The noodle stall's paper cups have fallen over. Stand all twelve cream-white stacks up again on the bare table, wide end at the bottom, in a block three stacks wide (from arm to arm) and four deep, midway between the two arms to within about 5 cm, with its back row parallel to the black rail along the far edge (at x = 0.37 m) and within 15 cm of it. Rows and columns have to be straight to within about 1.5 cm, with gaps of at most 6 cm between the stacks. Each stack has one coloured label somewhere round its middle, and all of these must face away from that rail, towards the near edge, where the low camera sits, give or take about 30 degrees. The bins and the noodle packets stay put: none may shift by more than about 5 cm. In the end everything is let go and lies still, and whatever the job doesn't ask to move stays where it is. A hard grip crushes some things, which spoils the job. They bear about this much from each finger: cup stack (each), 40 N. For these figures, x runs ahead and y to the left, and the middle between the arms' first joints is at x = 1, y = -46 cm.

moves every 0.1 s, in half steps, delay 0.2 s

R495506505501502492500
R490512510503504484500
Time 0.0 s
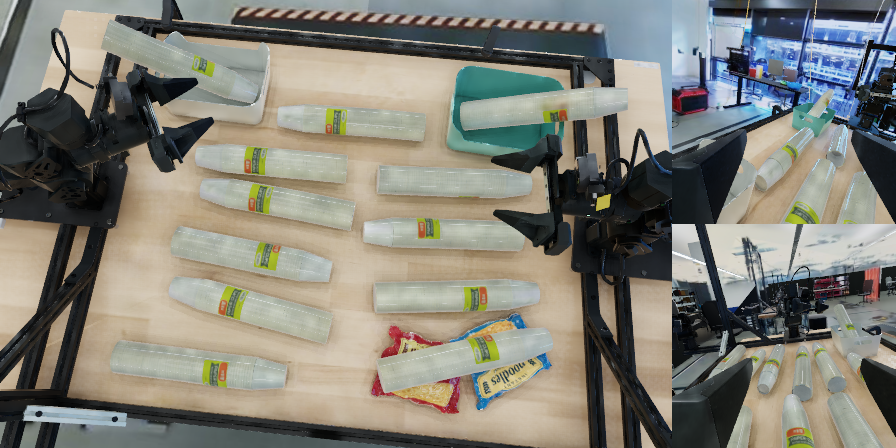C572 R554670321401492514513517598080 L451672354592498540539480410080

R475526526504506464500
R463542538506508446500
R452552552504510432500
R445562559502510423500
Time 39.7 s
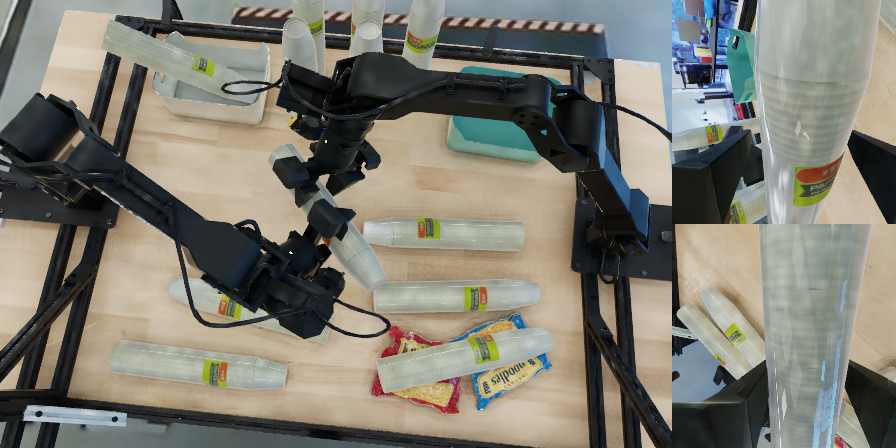C572 R493697320466587465580546539049 L505689307562555556466583456072

hold
L500500498502500500492
L500500498502500498492
L500500500500500500485
L500500500500500500485
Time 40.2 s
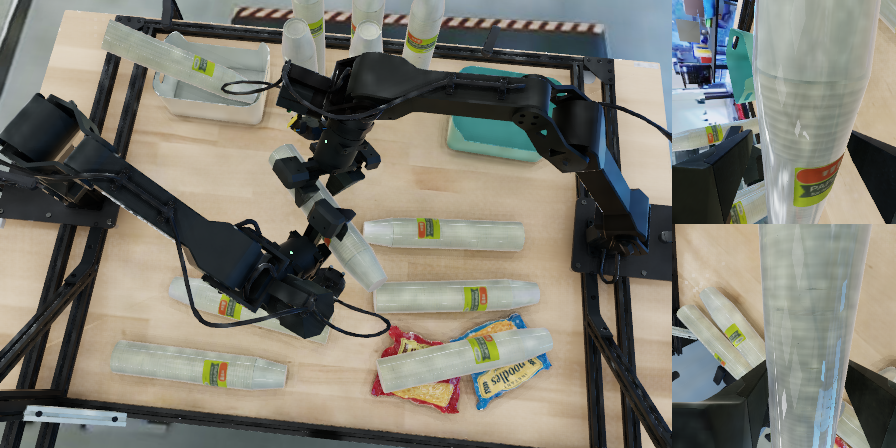C572 R493697320466587465580546539049 L505689307562554556466584457066

L500500502500500500485
L500498498500500498485
L500500500500500500485
L500500500500500500485
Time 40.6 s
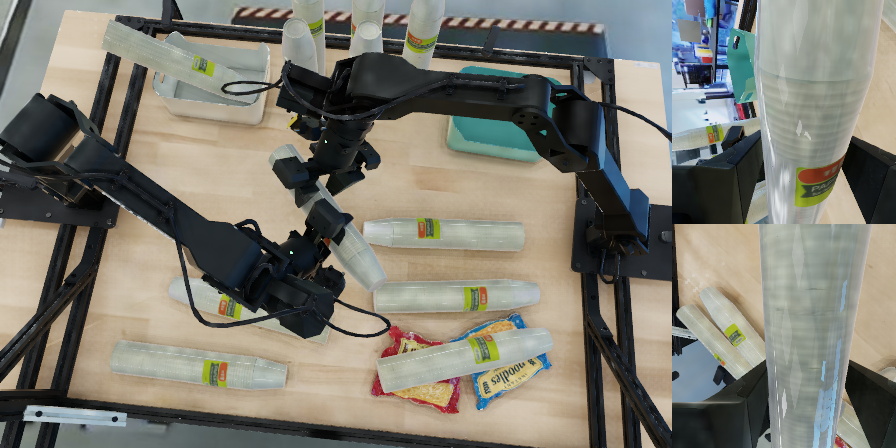C572 R493697320466587465580546539049 L505689307562554556466584457050

L500500500500500500485
L500502500500500500492
L500502500500500500492
L500502500500500500492
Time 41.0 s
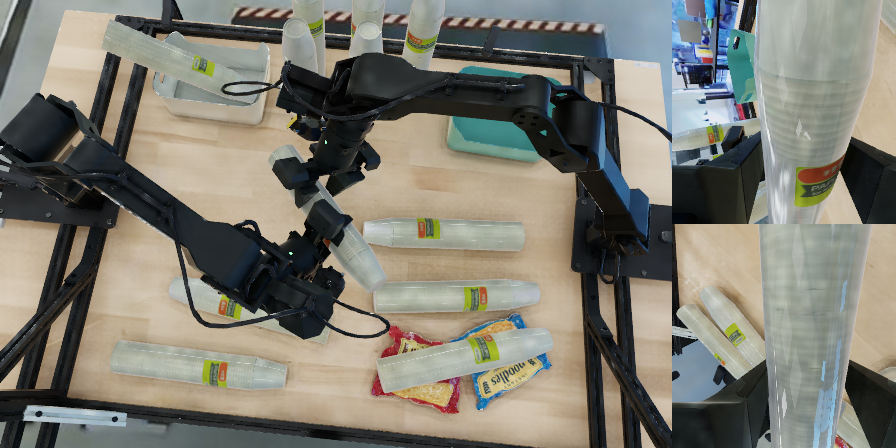C572 R493697320466587465580546539049 L505689307562554556466584457048

hold
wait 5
R502502500500500500525
R500500498500500500525
R500500500500500500522
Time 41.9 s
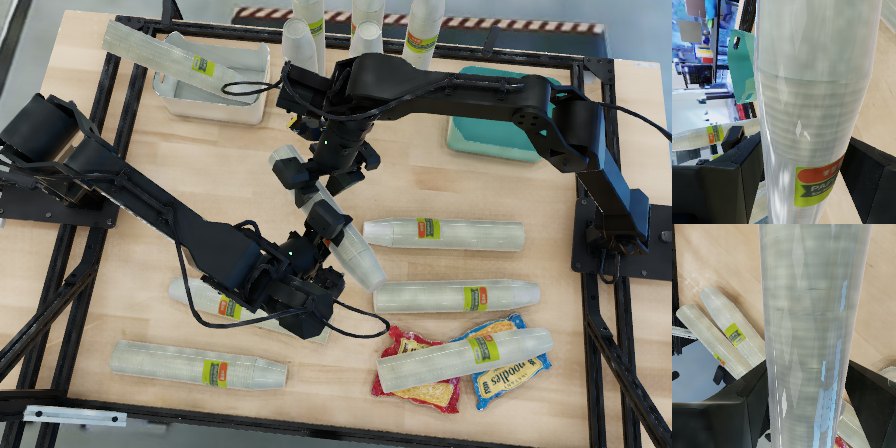C572 R493697320466587465580546539050 L505690307562554556466584457048

R500502502500500500506
hold
hold
hold
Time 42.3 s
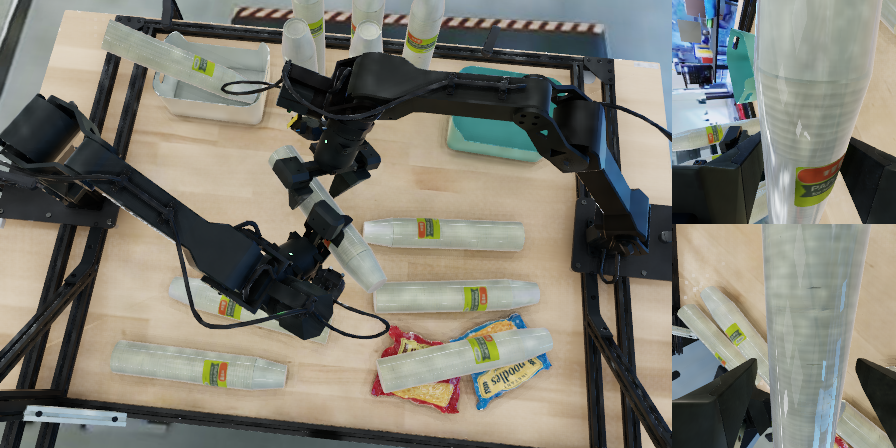C572 R493697320466587465580546539073 L505690307562554556466584457048

R505484507
R512470514
R523440529 L492498497493502495490
R534422537502498500500 L483496491486506489490
R556446537509486497500 L471494493471508479490
R574480532513474494500 L462490495461508470490
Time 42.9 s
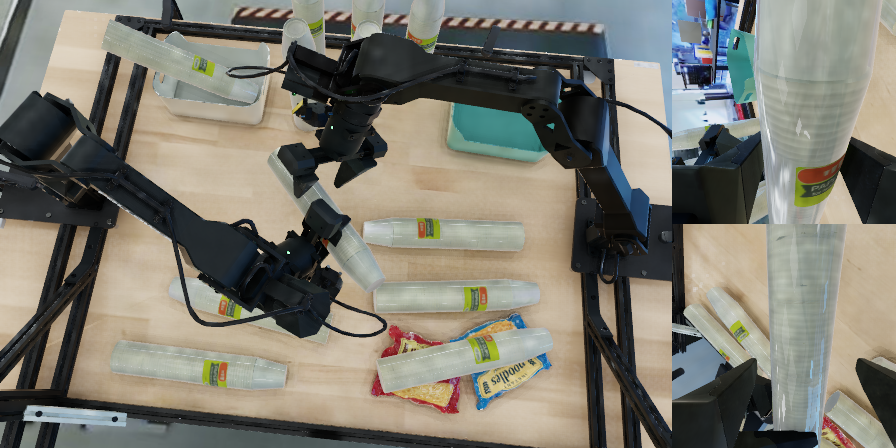C572 R497687325467588465580546539073 L503689306565555553468583454048

R599524516516454491500 L462478528449500458490
R616546501518438491500 L467466559440490448490
R617560485514432490500 L473460591437480444490
R608562475508430491500 L477458604439476444490
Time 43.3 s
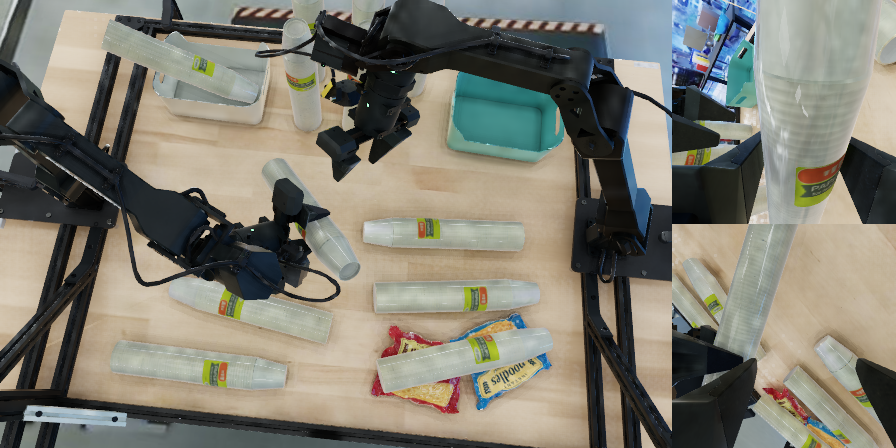C572 R515688329481592466567538564073 L496685312579549536490569428047

R601562472499432492500 L479462616441472445490
R598564473496434491500 L478466622441470445490
R587558477493440493500 L476480611447474454490
R577550481493448495500 L478486598453476459490
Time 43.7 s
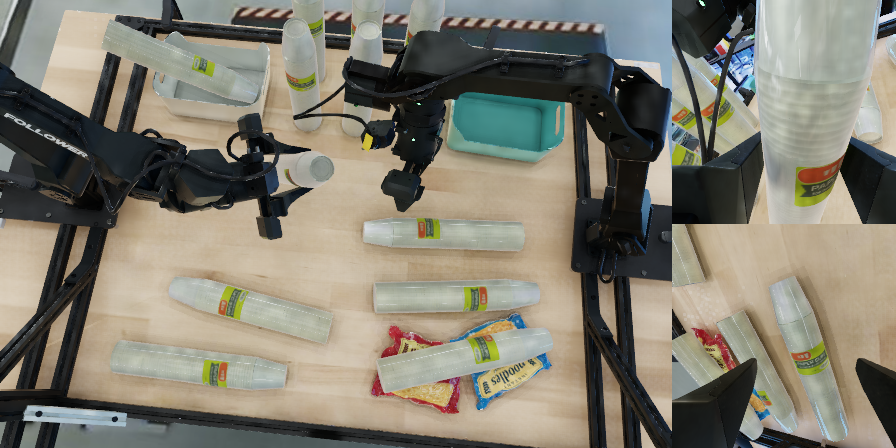C572 R535700324503593463531534588073 L491677335588531536527530409047

R551534487494464497500 L484494566469484472490
R534522492496478497500 L488496543481490482490
R515508497500490500500 L495500515491498494490
R506502499 L499500504
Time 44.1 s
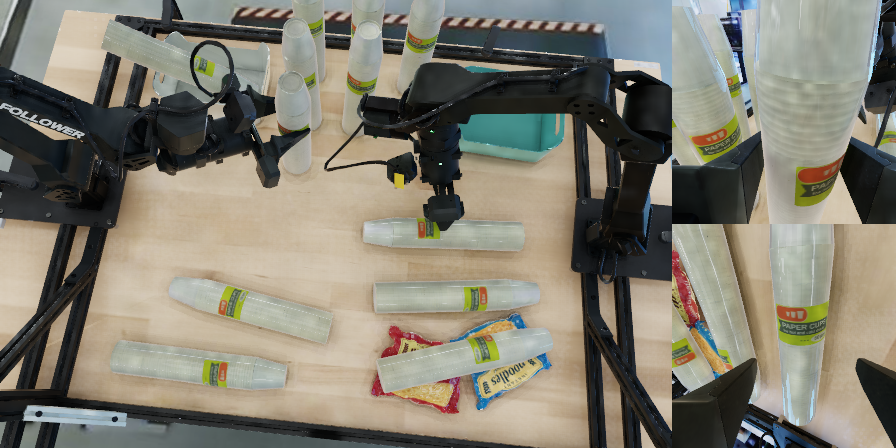C572 R546708320516591462507537592073 L487675350588521542543500410047

hold
hold
hold
hold
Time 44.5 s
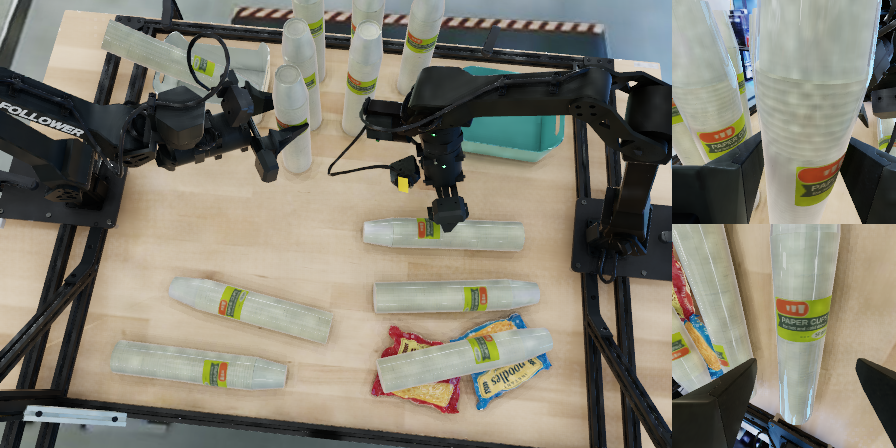C572 R547708320516591462506537593073 L487675351589521541543498410047

R499522492498500500492 L500508498
R499542482498502500492 L498516498
R499556473500502500494 L498524498500500498490
R499558471 L500524498
R500542480 L500518500
R500526488 L500510500
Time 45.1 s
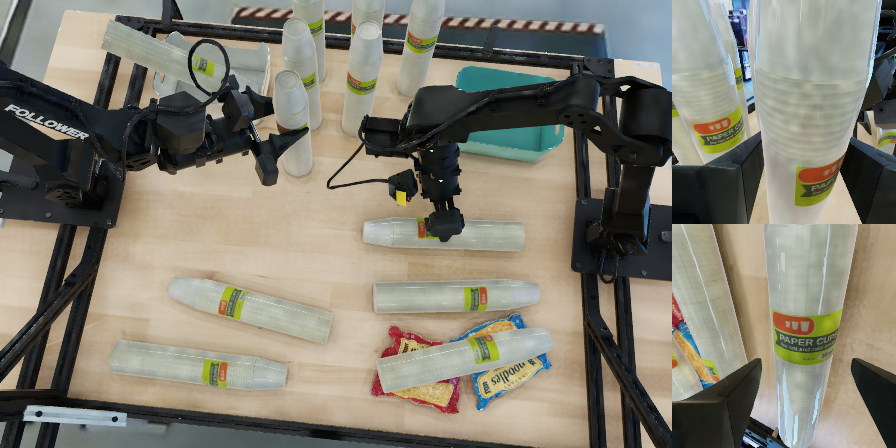C572 R547718316516591462506537593065 L487678350589520541542497409047

R499512496 L500504500
R498504498 L498504502
hold
hold
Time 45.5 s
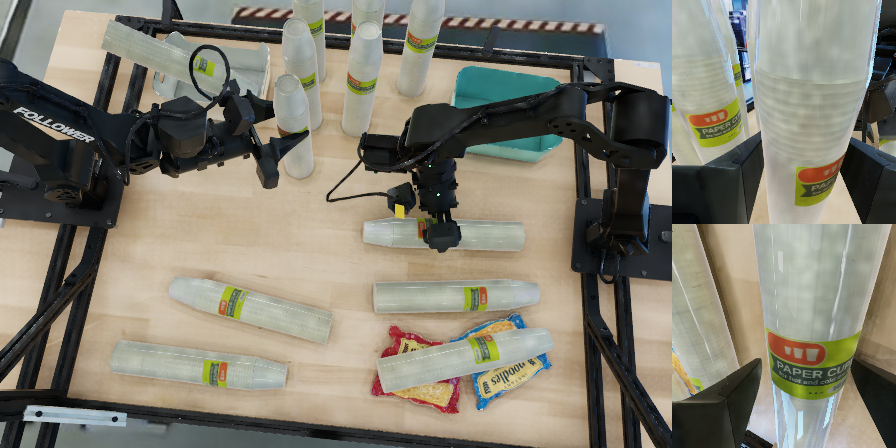C572 R547721315515591462506537593065 L487680350589520541542497409047

hold
hold
R500500500500500500460 L500502500500500502528
R500500500500500500460 L500500500500500500528
R500500500500500500460 L500498500500500500520
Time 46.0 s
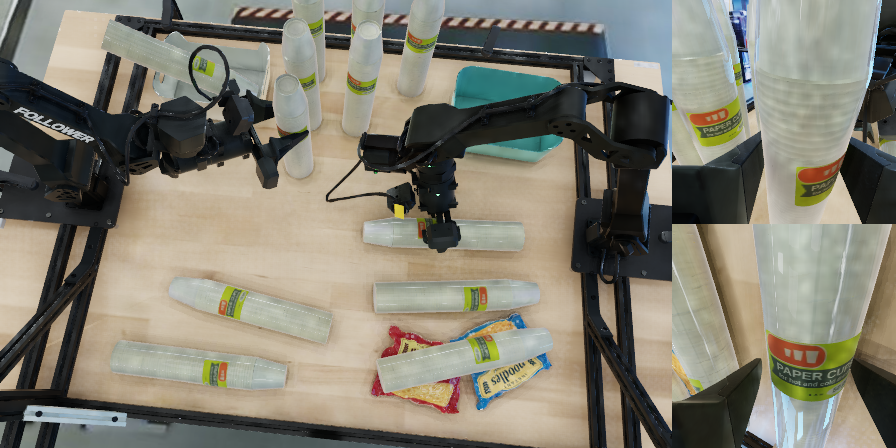C572 R547721315515591462506537593054 L487680350589520541542497409053

R500500500500500500460
R500500500500500500460
R500500500500500500460
hold
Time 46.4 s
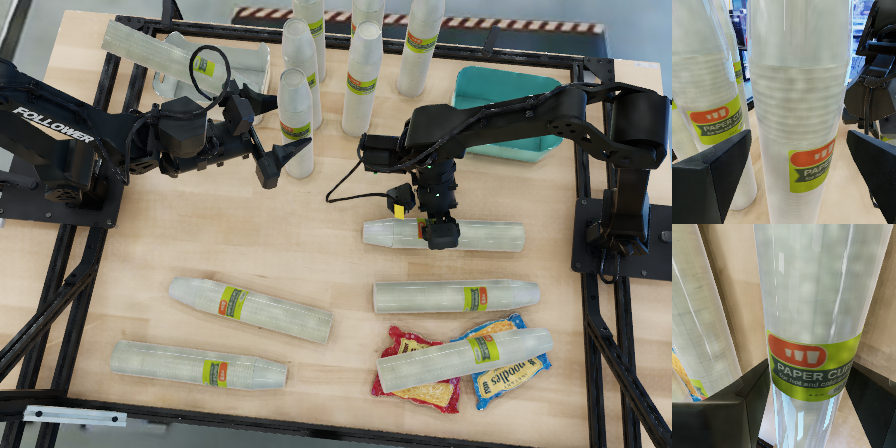C572 R547721314515591462506537593050 L487680350589521541542497409073

R500484500 L485496493
R500466500 L472494485
R496442509510508502490 L448492474
R492426519518516503490 L431488467
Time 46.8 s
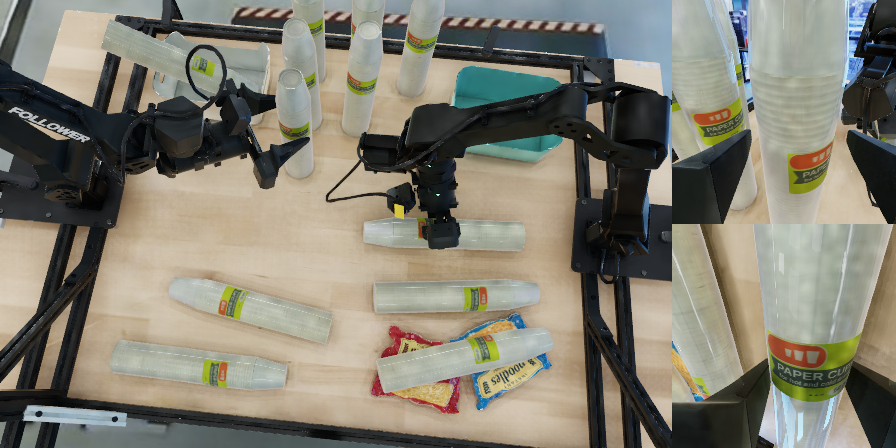C572 R547718314516591462506537593050 L484679349589520541542498409073

R487438538535536508490 L436492480501500506500
R484460556549550511490 L452498493502500511500
R482472564556558514490 L464506520504504523500
R484472568558558517490 L467514537506508536500
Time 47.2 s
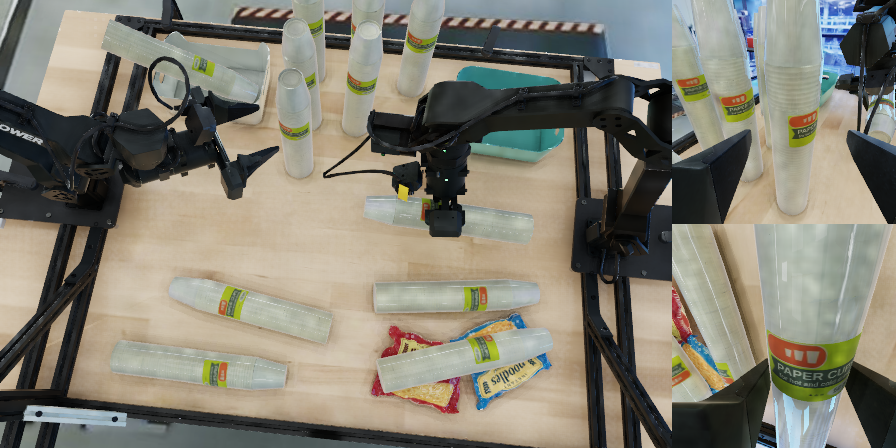C572 R545706322505598481526517595050 L473677345588523541542500409073

R490470565558560519490 L464520552504508545500
R492470568559560523490 L459522556501508549500
R494466566558558525490 L455522557497508552500
R494464566558556529490 L453524557496508556500
